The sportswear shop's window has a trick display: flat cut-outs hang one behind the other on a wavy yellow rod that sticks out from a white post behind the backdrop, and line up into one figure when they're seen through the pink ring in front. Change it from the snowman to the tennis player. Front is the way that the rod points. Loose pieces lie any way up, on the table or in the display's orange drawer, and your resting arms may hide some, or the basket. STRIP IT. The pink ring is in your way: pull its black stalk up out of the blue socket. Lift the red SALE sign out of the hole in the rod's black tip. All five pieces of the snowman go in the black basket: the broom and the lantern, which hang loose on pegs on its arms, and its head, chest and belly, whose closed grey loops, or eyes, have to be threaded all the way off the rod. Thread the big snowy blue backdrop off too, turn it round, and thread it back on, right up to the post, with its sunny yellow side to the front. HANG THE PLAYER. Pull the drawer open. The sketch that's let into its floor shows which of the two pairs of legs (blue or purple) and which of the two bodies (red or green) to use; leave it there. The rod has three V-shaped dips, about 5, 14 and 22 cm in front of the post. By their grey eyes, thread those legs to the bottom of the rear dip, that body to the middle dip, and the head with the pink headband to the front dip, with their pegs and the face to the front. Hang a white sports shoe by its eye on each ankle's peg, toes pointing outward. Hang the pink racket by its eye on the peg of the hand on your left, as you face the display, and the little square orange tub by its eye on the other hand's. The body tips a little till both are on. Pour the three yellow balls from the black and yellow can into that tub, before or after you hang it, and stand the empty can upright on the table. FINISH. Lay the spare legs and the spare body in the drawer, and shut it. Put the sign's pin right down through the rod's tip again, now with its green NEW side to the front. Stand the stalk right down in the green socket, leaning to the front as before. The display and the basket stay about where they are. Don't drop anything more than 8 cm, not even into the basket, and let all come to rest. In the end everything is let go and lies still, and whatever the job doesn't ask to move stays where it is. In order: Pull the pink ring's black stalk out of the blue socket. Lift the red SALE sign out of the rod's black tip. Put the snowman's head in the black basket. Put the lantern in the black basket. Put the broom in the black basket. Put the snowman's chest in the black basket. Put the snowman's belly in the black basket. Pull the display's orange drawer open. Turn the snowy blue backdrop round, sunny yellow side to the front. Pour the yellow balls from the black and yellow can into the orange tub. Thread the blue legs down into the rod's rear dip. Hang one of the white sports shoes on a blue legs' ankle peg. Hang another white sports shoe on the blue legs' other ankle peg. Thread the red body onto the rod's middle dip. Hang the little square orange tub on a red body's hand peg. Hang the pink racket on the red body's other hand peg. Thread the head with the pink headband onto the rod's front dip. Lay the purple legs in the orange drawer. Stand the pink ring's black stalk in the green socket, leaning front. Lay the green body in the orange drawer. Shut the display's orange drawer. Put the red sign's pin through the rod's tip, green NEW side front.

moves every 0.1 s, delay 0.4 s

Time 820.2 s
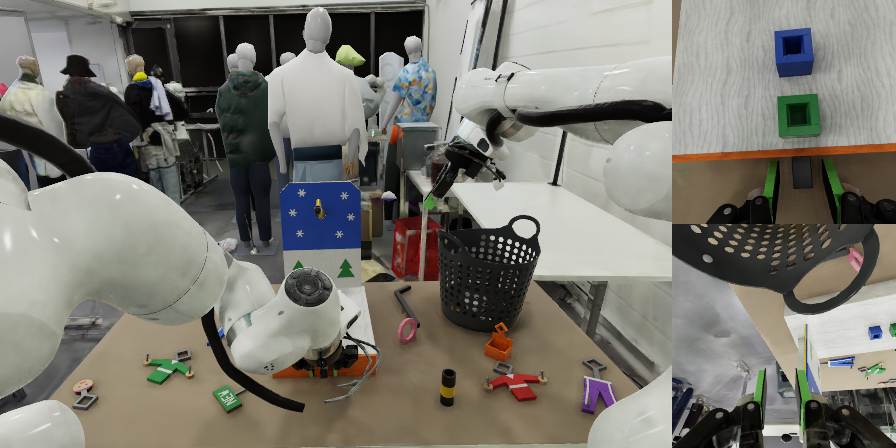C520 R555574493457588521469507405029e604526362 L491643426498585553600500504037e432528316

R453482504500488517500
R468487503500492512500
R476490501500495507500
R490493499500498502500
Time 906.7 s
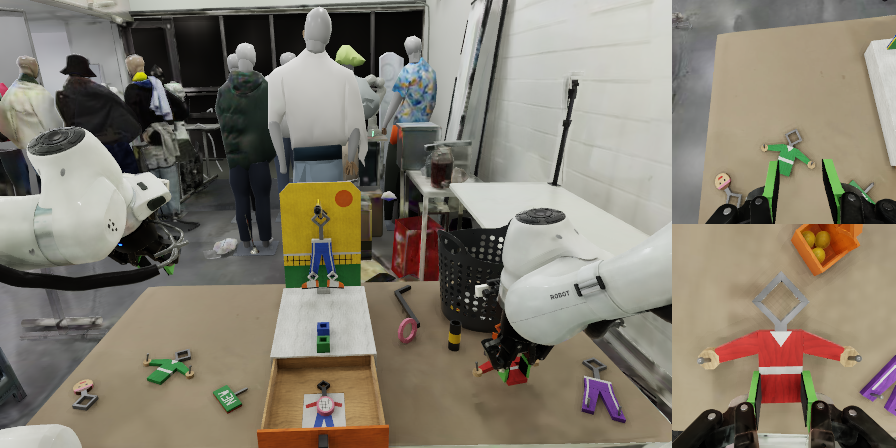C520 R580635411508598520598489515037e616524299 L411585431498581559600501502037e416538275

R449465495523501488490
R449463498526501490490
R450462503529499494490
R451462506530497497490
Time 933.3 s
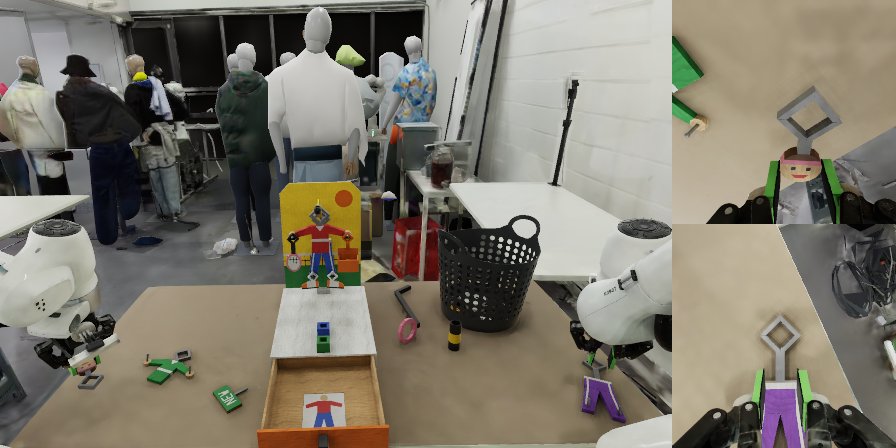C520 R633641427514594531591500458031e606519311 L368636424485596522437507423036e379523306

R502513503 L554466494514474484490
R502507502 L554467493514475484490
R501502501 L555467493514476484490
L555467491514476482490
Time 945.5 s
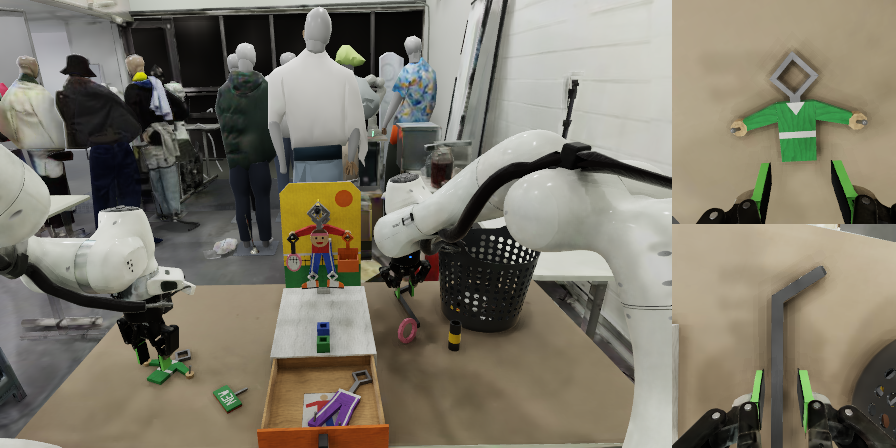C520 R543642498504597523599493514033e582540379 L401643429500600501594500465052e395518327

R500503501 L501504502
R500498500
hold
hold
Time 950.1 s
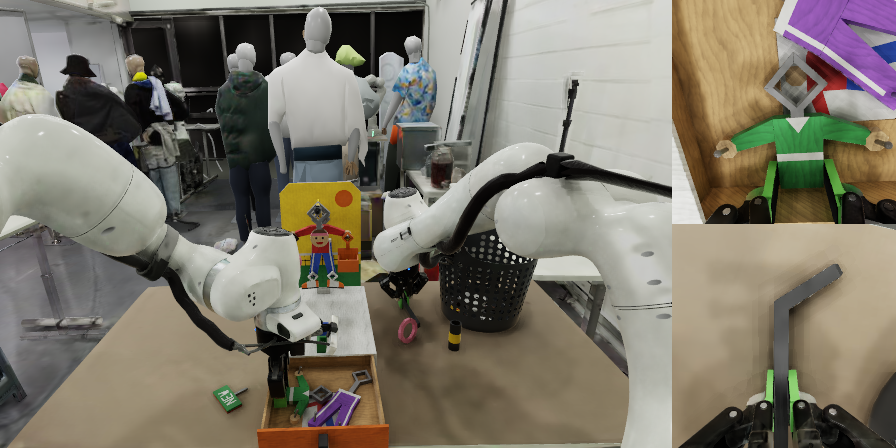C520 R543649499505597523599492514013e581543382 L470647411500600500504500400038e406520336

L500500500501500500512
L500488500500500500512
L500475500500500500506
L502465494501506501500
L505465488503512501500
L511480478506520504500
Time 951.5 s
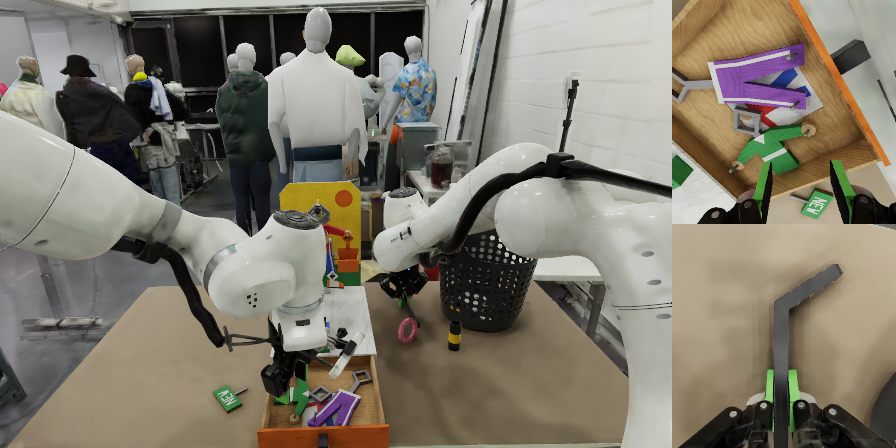C520 R543649499505597523599492514013e581543382 L479631397494598517449511415050e400519319

L515504473506530506500
L514510475505529506500
L512514476504529507500
L509521485502521506500
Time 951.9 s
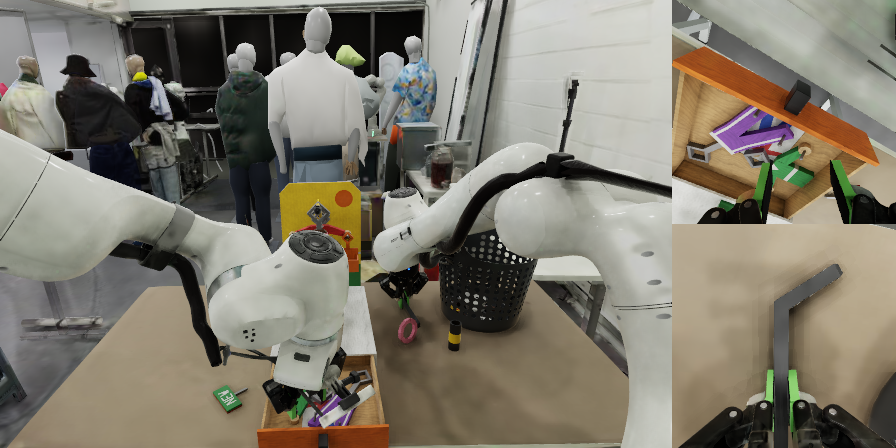C520 R543649499505597523599492514013e581543382 L486629386494596529416510447050e398519314

L507524493501514504500
L505523505500507502500
L503521508
L501510507
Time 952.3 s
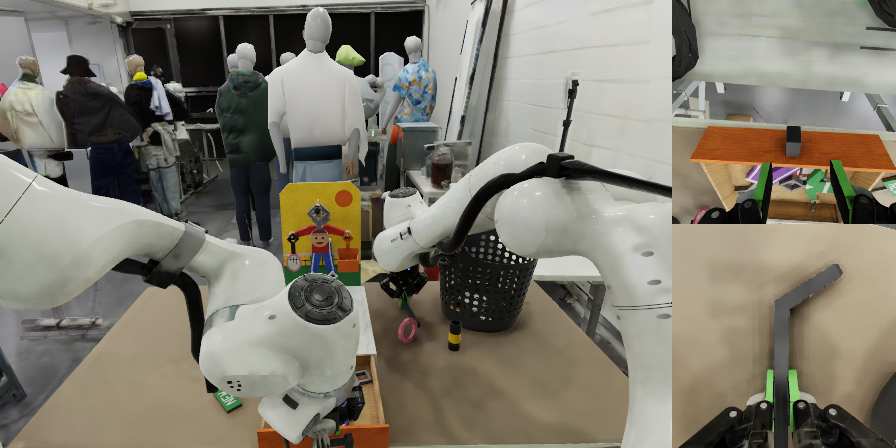C520 R543649499505597523599492514013e581543382 L491634376498593537401503487050e397519313

L502504502
L502499499
hold
hold
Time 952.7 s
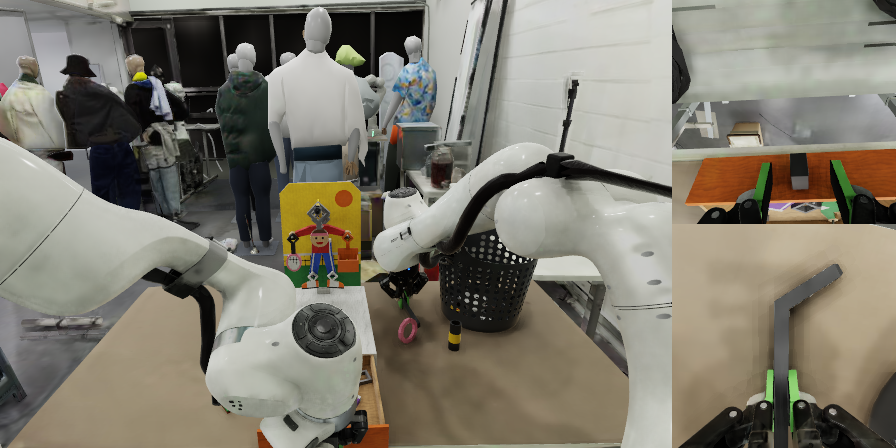C520 R543649499505597523599492514013e581543382 L492642377499593537400500496050e402519318

hold
L500500505500500500490
L499500511500500500491
L499500520500500501493
L501501525
L502502533
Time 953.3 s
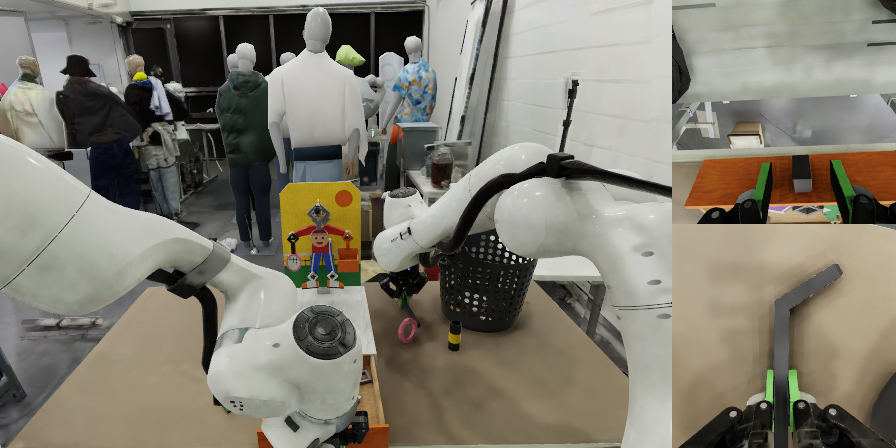C520 R543649499505597523599492514013e581543382 L493642377499593537400500496049e403519319

L501501539
L501501541
L500501540
L501501540
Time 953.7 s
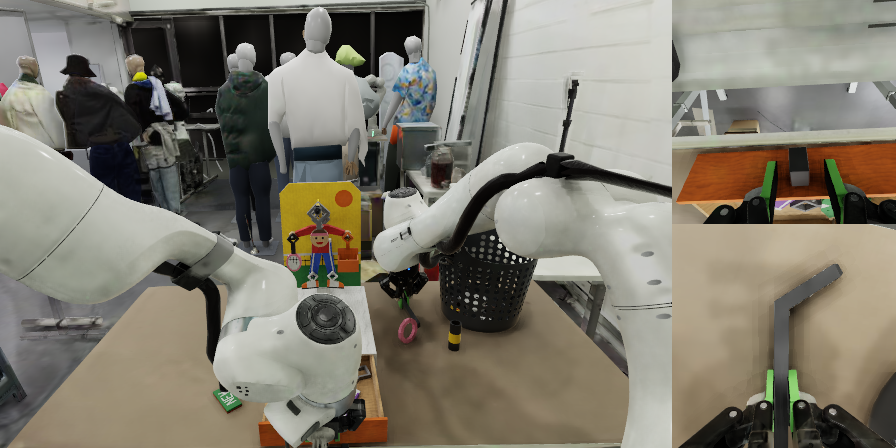C520 R543649499505597523599492514013e581543382 L492642385498593538400499495041e405519322

L501501540
L501501541
L501501540
L501501533
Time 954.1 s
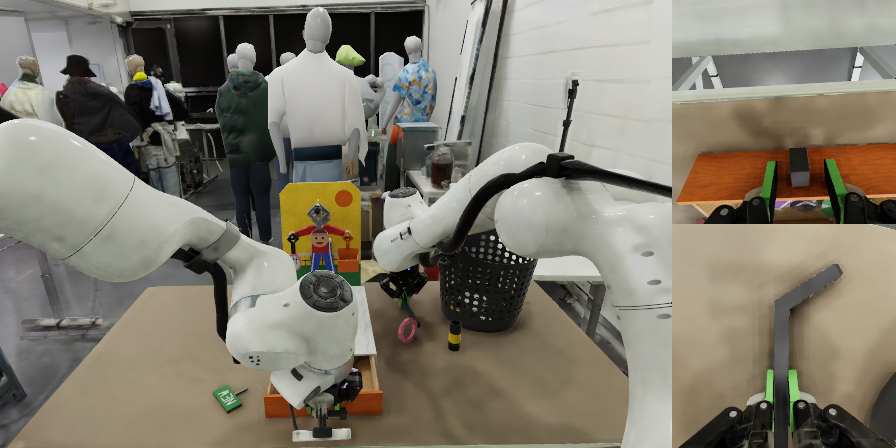C520 R543649499505597523599492514013e581543382 L491642401498593538400499495041e408520330

L501501525
L501501517
L501500515
L501501515
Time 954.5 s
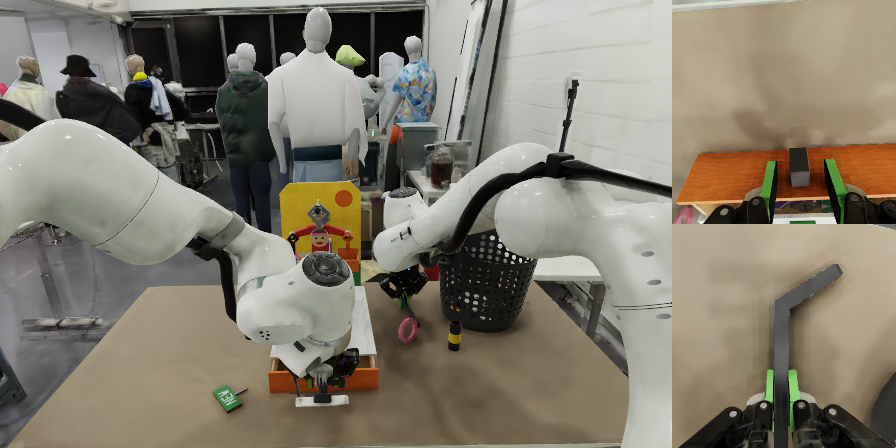C520 R543649499505597523599492514013e581543382 L491642417498593537400499495041e411521338

L501501514
L501501508
L501501503
L500500502
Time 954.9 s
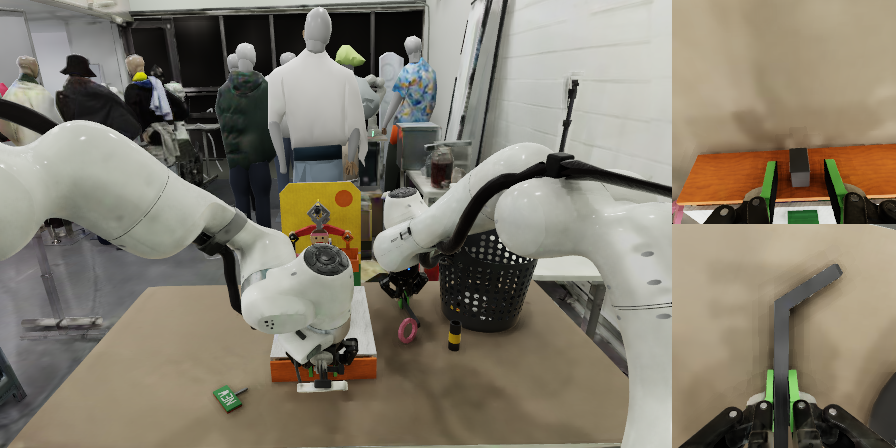C520 R543649499505597523599492514013e581543382 L490642424498593537400499495041e412522342

L500500502
L501500502
L501500502
L501500502
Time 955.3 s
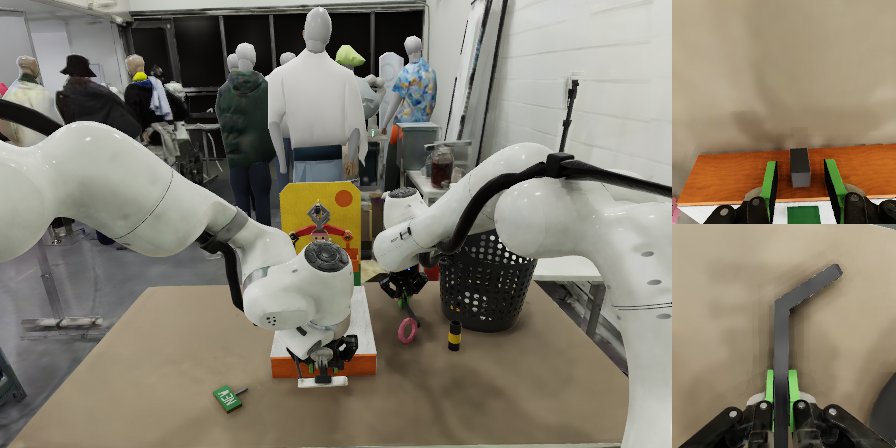C520 R543649499505597523599492514013e581543382 L491642427498593537400499496041e413522343

hold
hold
L501500502
L501500502
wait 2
L501492491500500499507
L501484480500500499507
L482476476497494499505
L464475479494487499500
L445481492490481497500
L437488496488478496500
L432498497486477495500
L433503496486478494500
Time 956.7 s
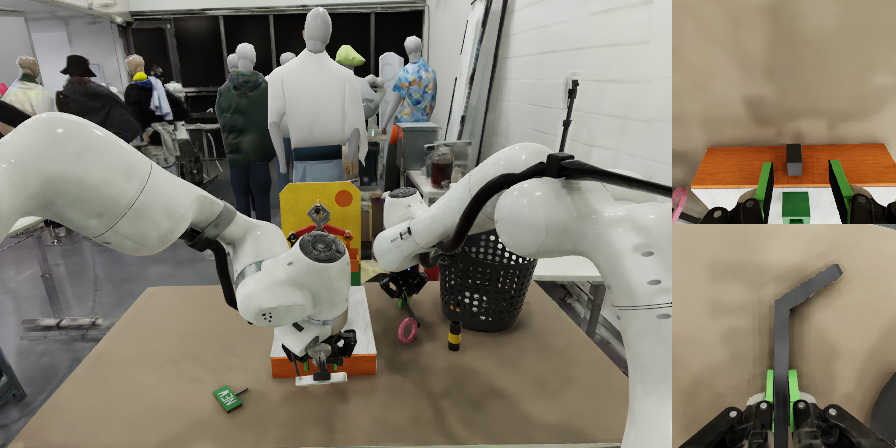C520 R543649499505597523599492514013e581543382 L487635421497593535401501489048e409520335

L440511493486480494500
L445515492487482495500
L463513493491488496500
L476510495494493497500
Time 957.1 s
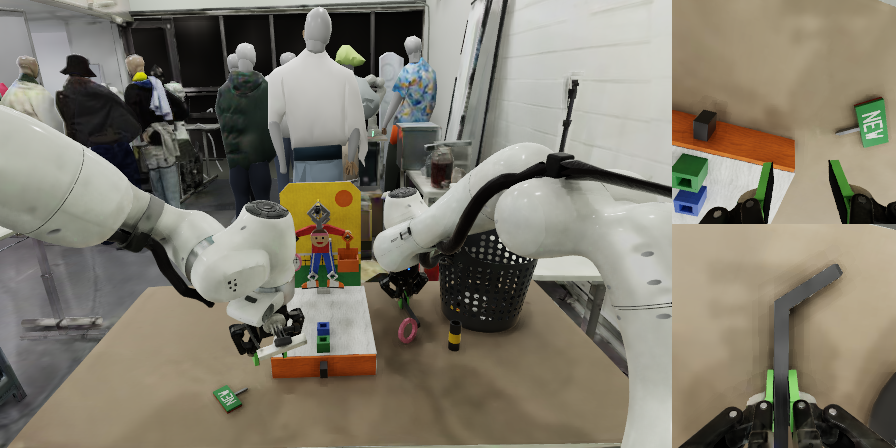C520 R543649499505597523599492514013e581543382 L461631420495598518410503457048e400518324

L492504495497497499500
L498502496
L502500497
L501500497
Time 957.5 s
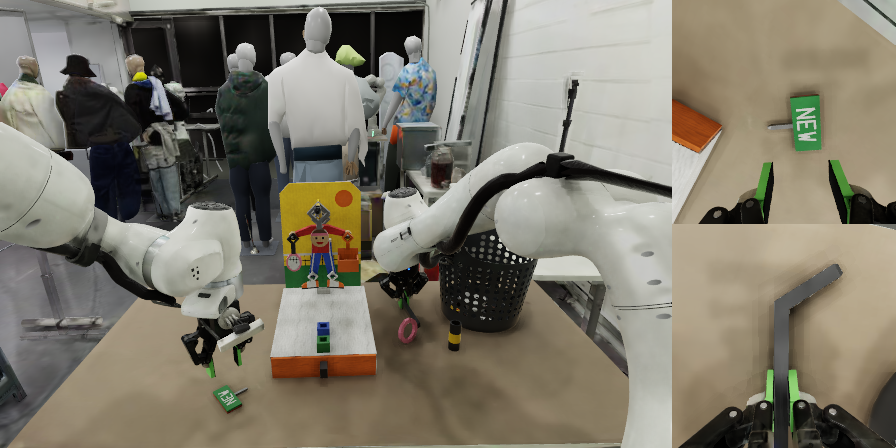C520 R543649499505597523599492514013e581543382 L441636418500600502422501437048e396518322

L501501497
L501501497
L501500498
hold
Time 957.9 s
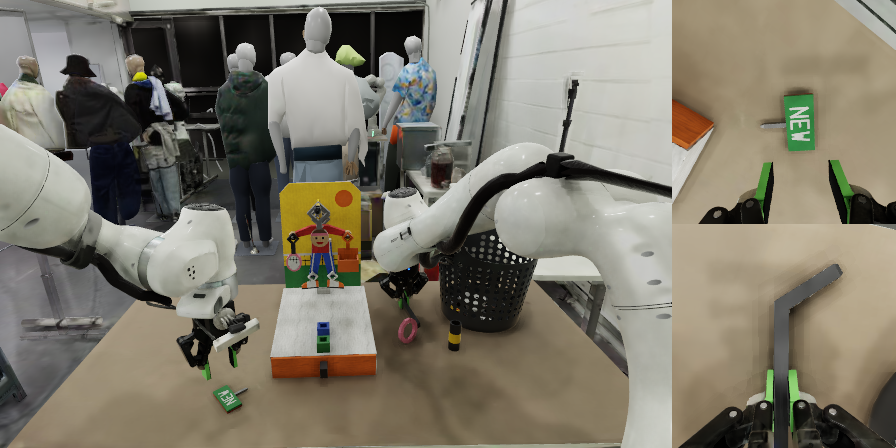C520 R543649499505597523599492514013e581543382 L439636418500600500423500436048e395518322

hold
hold
L500511499
L499523499499500498500
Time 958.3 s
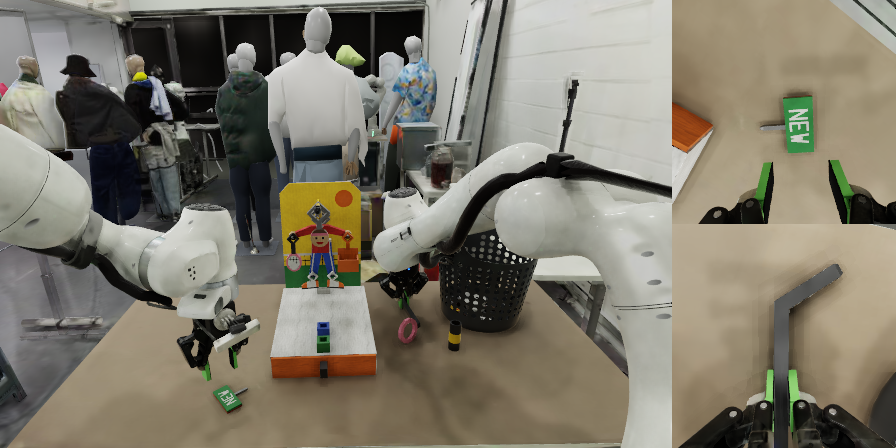C520 R543649499505597523599492514013e581543382 L439637417500600500423500436048e396518323

L499528500
L499524502
L500516502
L500516501
L500510501
L500504501
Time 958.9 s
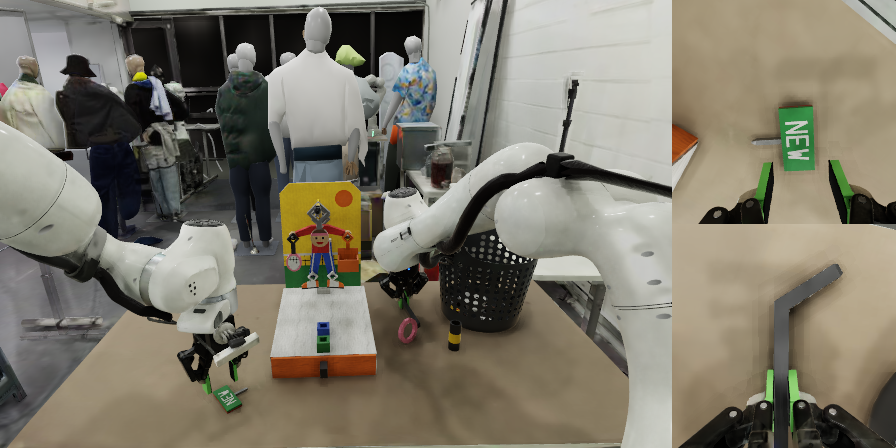C520 R543649499505597523599492514013e581543382 L439645417502600499424500435048e397518327

hold
hold
hold
L500499500501500500460
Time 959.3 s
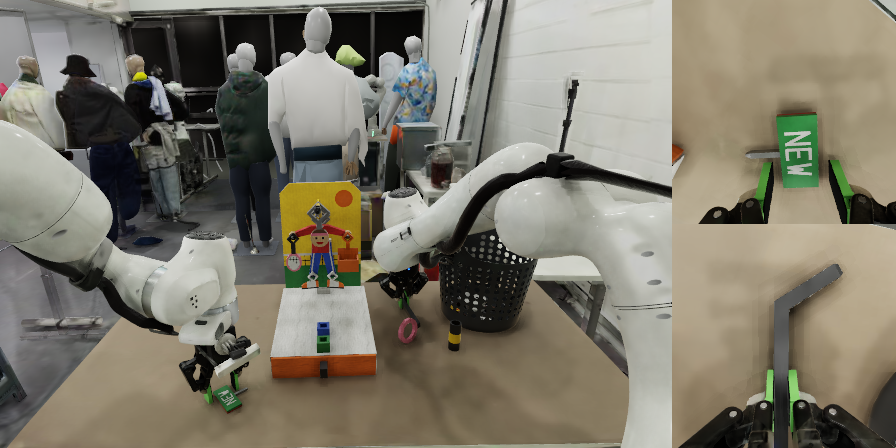C520 R543649499505597523599492514013e581543382 L439650417502600499424501436048e399519330

L500499500501500500460
L500500500500500500460
L500501500500500500465
L500501500500500500470
L500501500500500500470
